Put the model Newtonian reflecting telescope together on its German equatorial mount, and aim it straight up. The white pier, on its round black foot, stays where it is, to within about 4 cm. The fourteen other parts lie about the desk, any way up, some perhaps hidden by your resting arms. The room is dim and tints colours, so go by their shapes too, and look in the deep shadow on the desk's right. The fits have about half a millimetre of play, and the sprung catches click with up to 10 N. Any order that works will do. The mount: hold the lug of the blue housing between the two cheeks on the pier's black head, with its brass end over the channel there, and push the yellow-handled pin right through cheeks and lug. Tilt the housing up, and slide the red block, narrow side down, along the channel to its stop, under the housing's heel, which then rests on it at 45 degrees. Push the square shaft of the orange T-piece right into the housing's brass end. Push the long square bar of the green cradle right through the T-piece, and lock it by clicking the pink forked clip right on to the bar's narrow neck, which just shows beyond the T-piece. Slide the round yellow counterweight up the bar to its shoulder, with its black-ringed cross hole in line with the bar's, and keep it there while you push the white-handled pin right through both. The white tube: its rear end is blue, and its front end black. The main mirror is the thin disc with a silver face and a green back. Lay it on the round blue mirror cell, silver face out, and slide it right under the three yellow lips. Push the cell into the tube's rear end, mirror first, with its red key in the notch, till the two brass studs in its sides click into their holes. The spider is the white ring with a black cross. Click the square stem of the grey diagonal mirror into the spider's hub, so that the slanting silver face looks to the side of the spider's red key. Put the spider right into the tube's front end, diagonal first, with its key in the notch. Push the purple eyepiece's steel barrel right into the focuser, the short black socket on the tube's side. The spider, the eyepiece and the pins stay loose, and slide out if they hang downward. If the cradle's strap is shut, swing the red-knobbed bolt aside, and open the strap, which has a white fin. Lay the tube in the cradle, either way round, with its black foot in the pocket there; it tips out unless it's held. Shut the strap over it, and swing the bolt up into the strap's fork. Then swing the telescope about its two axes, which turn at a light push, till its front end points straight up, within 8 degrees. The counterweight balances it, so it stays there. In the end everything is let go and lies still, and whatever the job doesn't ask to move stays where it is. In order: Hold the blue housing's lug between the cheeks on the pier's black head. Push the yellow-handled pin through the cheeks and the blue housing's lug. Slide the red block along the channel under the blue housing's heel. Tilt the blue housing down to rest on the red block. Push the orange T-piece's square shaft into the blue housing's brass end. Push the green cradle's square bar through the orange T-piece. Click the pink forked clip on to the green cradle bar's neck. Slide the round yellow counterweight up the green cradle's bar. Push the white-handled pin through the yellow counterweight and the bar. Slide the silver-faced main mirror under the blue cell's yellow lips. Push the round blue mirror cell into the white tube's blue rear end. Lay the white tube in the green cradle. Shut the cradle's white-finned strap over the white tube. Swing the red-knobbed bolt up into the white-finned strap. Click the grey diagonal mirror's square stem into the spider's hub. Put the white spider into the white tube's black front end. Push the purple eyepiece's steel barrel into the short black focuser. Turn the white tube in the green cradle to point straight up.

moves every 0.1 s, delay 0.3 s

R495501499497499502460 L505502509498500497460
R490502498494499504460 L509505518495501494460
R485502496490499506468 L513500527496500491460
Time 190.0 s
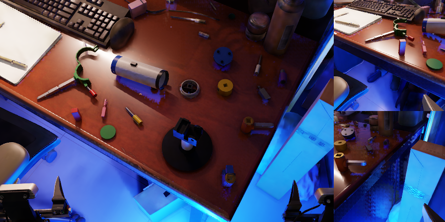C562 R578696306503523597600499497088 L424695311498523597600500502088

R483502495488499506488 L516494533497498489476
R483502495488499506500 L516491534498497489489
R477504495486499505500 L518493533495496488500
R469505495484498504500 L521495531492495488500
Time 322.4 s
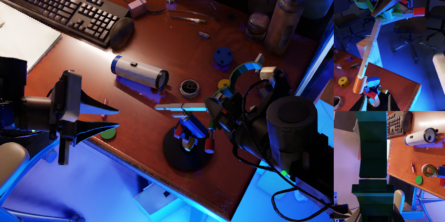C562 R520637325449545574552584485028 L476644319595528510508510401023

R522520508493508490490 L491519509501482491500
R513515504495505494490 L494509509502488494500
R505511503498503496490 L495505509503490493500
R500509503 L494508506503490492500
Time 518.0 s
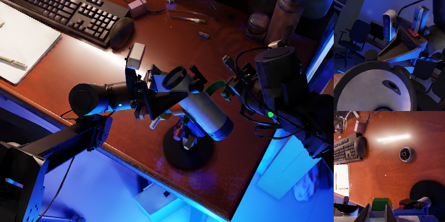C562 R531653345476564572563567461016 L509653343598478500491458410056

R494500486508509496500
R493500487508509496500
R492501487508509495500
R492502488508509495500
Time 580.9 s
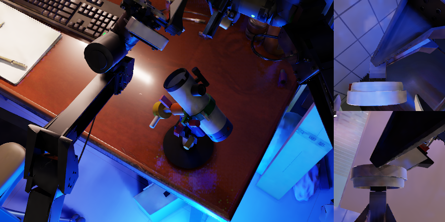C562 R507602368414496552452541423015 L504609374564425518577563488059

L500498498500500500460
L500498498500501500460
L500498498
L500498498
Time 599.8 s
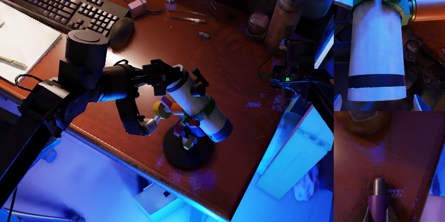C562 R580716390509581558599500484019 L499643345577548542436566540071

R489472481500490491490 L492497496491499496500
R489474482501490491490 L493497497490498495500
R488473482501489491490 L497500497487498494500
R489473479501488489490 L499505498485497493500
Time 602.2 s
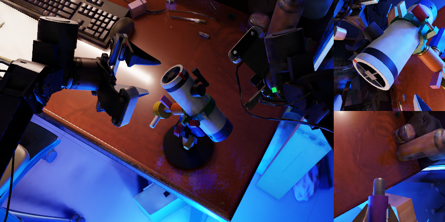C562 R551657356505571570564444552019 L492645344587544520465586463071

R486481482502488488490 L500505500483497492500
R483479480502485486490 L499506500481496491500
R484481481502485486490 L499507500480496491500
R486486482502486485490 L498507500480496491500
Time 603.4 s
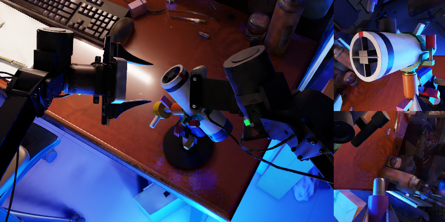C562 R531640338496565576497424565019 L491652345595529509494548412071

R489495487503486485490 L502503498480500492500
R491496489503488486490 L502503498480500492500
R492496492503490488490 L502504498480501493500
R493500497502494492490 L503503498480501493500
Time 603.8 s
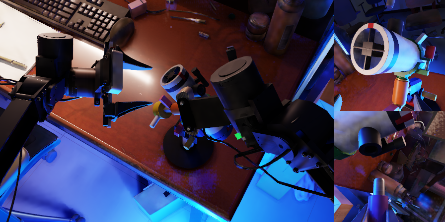C562 R526638334493564576471425560019 L491654344597522505500525403071

R493504501501497496490 L504503497480501493500
R496504502 L506502496481502494500
R499502501 L508501496481503494500
L511501494481504494500
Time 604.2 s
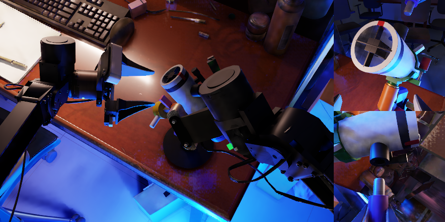C562 R523638332492563577459428555019 L492656344599517502501503400071

L512501494481504494500
L508500496488502496500
L507499498492502497500
L507500498493502498500
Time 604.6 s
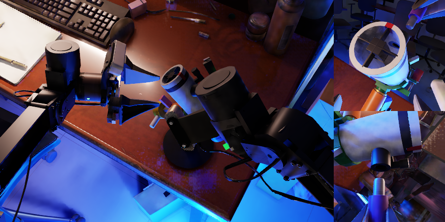C562 R522639332492563577458428555019 L496657342599509495497475403071

L507501498493502498500
L508501498495501499500
L508501499
L508501500499500500500
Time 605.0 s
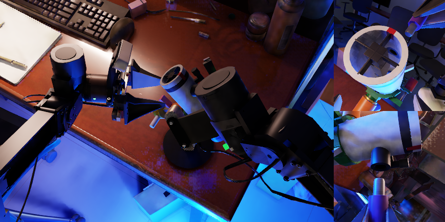C562 R522639332492563577458428555019 L498656341600505492495466406071

L505502502
L502502502
L501501503
L500501503
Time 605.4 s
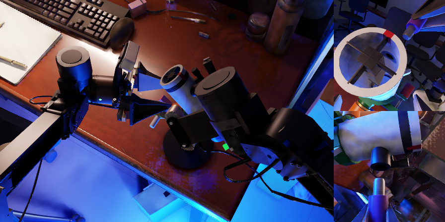C562 R522639332492563577458428555019 L501656340599505491493463407071

L500501502
L500500502
L500501502
L500501502
L500500502
L500501502
L500501502
L500501502
L500501502
L500501502
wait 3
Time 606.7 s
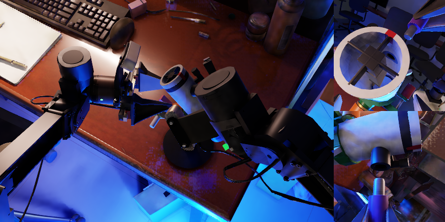C562 R522639332492563577458428555019 L501656340600505491494463407071

hold
R499500501 L506500500
R498501502500501499490 L511500500
R497502503 L514499499
R498503502 L514498500500499499500
R498503502 L513497500
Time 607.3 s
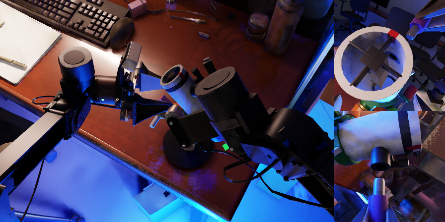C562 R522639333493563577458428555019 L503657340600505492494463407071

R498503502 L511498500
R498502502 L506499500
R498503501 L505499501
R498503501 L507498501
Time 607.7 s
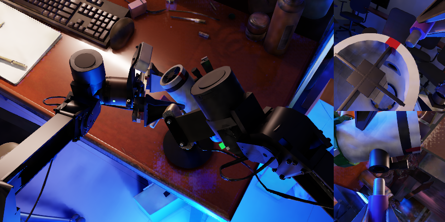C562 R521639333493563577458428555019 L508657339600504492494463407071

R497503502 L508498500
R498502502 L507498500
R498502501 L506498500
L504498500
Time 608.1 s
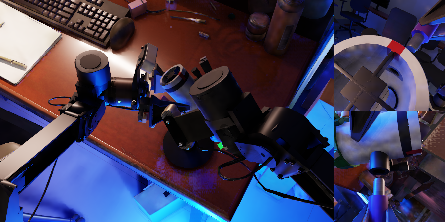C562 R521640333494563577458428555019 L510657339600504492495463407071

L502498500
L501498501
L501497501
L500497501
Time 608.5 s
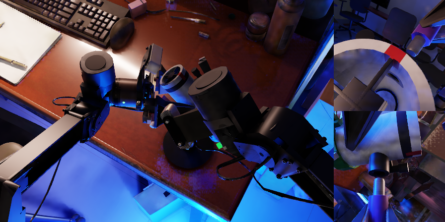C562 R521640333494563577458428555019 L512657339600504492495463407071

L500498500
hold
L500498500
L500498500
L500498500
L500498500
hold
L500498500
hold
R500500501500500499490
R499501501
R498503501
R498503501
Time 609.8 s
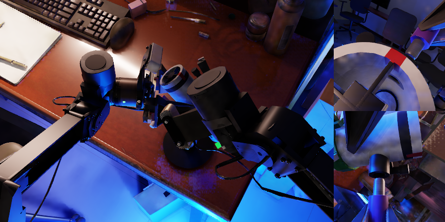C562 R520640334494563577458428555019 L512657339600504493495463407071

R498503501500501499490
R498503501
R497504502
R497504502
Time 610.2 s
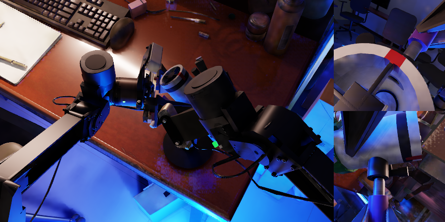C562 R520641334495563577457429555019 L512657339600504493495463407071

R496505502
R495505503
R495505503
R495505502
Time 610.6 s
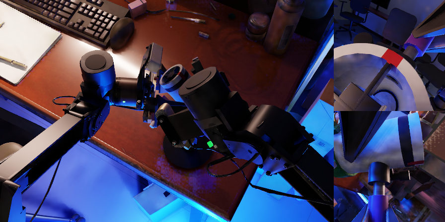C562 R519642335495563577457429556019 L512657339600504493495463407071

R497503501
R498502501
hold
hold
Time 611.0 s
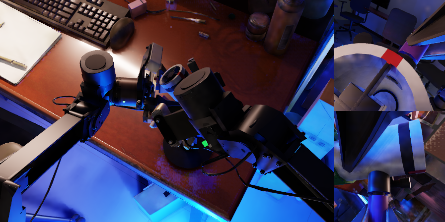C562 R517644336496563577457429556019 L512657339600504493495463407071

R500501500500500500504 L500500500500501499494
L500499501499502499494
L500500500499502499488
L500503500499501500488
L500503500500500500488
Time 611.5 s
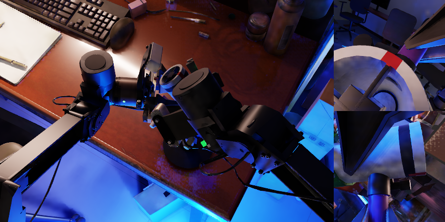C562 R517644336496563577457429556019 L512656339600503492493463407066

R500501501 L500503499500501500488
L500503498500501500494
R500501501 L500503498500501500494
R499502501 L500503499500501500494
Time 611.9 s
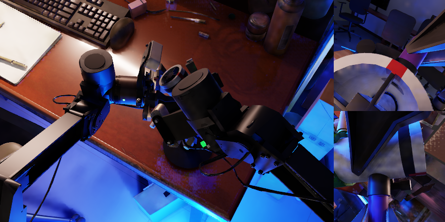C562 R517644336496563577457429556019 L512656340600503492494463407056

R499502501 L500503499499501500504
R499502501 L500503498
R499502501 L500503498
R499502501 L500503498
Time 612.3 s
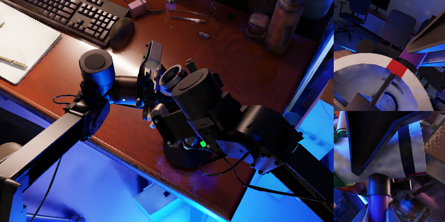C562 R517644336496563578457429555019 L512656340600503492494462408056

R499502500 L500503498
R499502500 L500503498
L500503498
R499502500 L500502497
L500502498
L500502498
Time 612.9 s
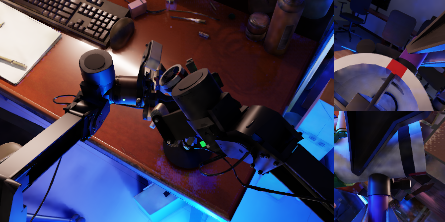C562 R517644336496563578457429555019 L512656340600503493494462408056

L500502498
L500502498
L500502498
L500502498
R499501500500500500519 L500502498
R500500500500500500519 L500502498
R502498500500500500512
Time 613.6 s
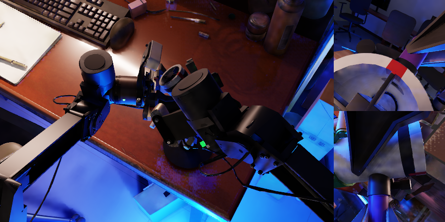C562 R517644336496563578457429555019 L512656340600503492494462408056

R503496499
R502493495 L500502501
R502490490 L500502501
R504485484 L500501501
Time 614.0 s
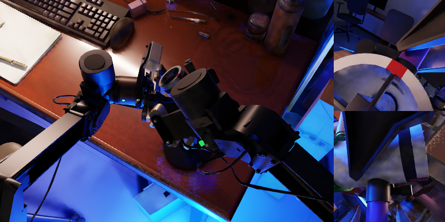C562 R516645337495564577457429556037 L512656339600503491492463407056

R507482481 L500502501
R510478476500501501500 L500502502
R511477473500502502500 L500502502
R515487479497504508500 L500501501
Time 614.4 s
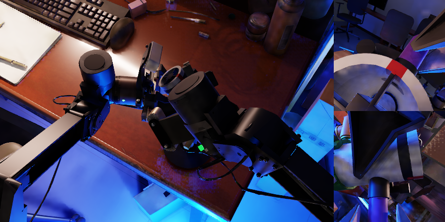C562 R515642332494564577457429556037 L512656339600503491492464407056

R519497488495505514500 L500501501
R519503493493506517500 L500502502
R515502495494506519500 L500502502
R514502496494506520500 L500502502
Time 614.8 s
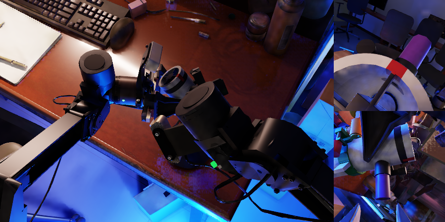C562 R519638325489566575466427559037 L512656339600503490492464407056

R515502496494506520500 L500501502
R514502496494506520500 L501501503498497501500
R513503496495506520500 L502501504497494502500
R513503496495506520500 L502501506496489503500
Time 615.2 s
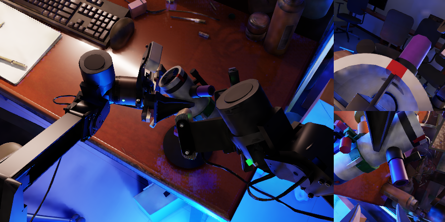C562 R525641324479568571490427567037 L512656339600503490492464407056

R514502496495506520500 L503501508495486503500
R514501496495506520500 L503501509495485503500
R514502497496506520500 L503501509494484504500
R513502497496506521500 L502502510494484504500
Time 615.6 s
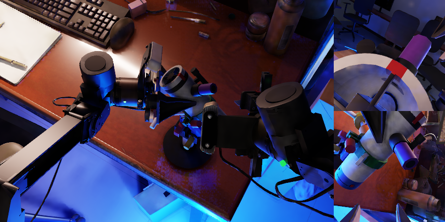C562 R531644323468566568514432572037 L513656340600505499501462408056

R513502497497506521500 L502502510494484504500
R514502496497506521500 L502502510495484504500
R514502497497506520500 L502502510495484504500
R514502497498506521500 L501502510496484505500
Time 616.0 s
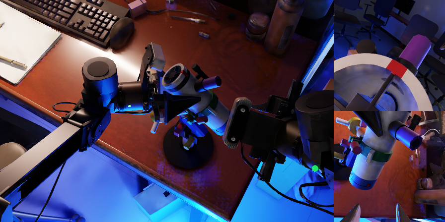C562 R537647322458560568537443573037 L514657342598510515518458411056

R515502497498506521500 L501502510495484505500
R515501497499505521500 L500503510495483505500
R515502497499505521500 L500503510496484506500
R516503496499504521500 L500503509496484506500
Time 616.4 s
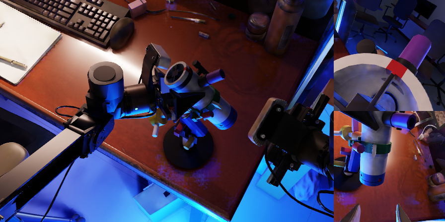C562 R543650320450550570557458571037 L515657345594516531535456417056

R517503496500504521500 L499503509496484506500
R517503496500503519500 L499503509496485506500
R515501497501502517500 L498503508496487505500
R511500497501501514500 L498502507497489505500
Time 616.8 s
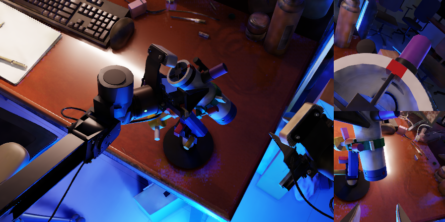C562 R550653319445539574570473566037 L515658347587523544549455425056

R509499497501500511500 L498502506498490504500
R507499498501500508500 L497501505498492503500
R506499498501500506500 L497501505499493502500
R505499498501500506500 L498501505499493502500
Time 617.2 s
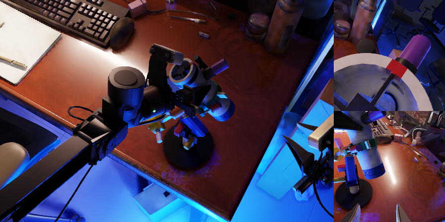C562 R557656318441526576577490563037 L516659349579530554562457434056

R504498498501499504500 L498501504499494502500
R504498498501499504500 L498501504499494502500
R504500498501499504500 L498501504499495502500
R504500498501499504500 L498501504499495502500
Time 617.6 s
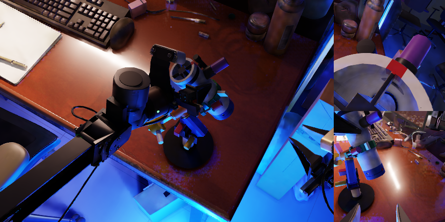C562 R559657318440521577578495562037 L516659349575532558566458438056

R502498498 L498500504499496501500
R500497499 L497500504499496501500
R499497499 L497500503500497500500
R499498499 L498500503500497500500
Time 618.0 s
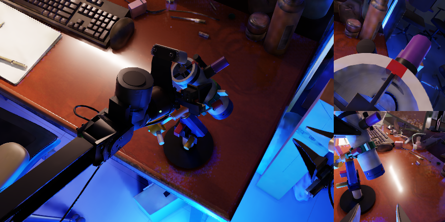C562 R561658318439518577578498563037 L516659350573534559568458440056

R499498499 L498500503500497500500
R499498499 L498500503500497500500
R500498499 L498500503500497501500
R500498499 L498500503500497500500
R499498499 L497500503500497500500
R499498499 L498500503500497500500
R499498499 L498500503
R499498500 L498500503
R500498500 L498500503
R500498499 L498500504500495502500
R500498499 L498501505499493503500
R499498499 L498502506498490505500
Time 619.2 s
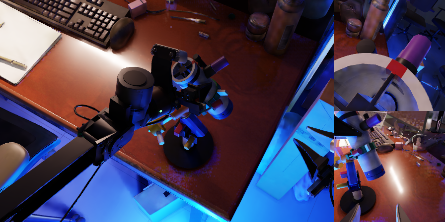C562 R561657318438518577578498563037 L516659350573534559568458440056

R499498499 L498502507498488506500
R499498499 L497503507498487507500
R500498499 L497503507498487507500
L496503507497487507500
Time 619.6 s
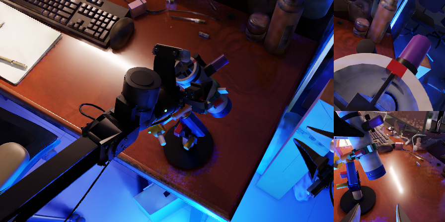C562 R561657318438518577578498563037 L516660351565539566576461448056

R499498499 L496503507497487508500
R499498499 L495504507497487508500
R500498499 L495504506498487508500
R500498499 L495504506498488508500
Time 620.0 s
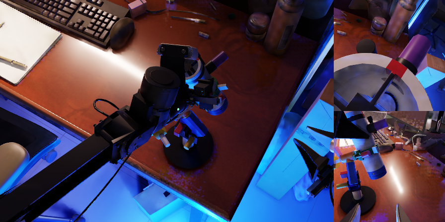C562 R561657318438518577578498563037 L516661353551546573586467461056

R499498499 L495504506497488509500
R499498499 L494504506497488509500
R499498499 L494504506497488509500
R499498499 L494505506497488509500
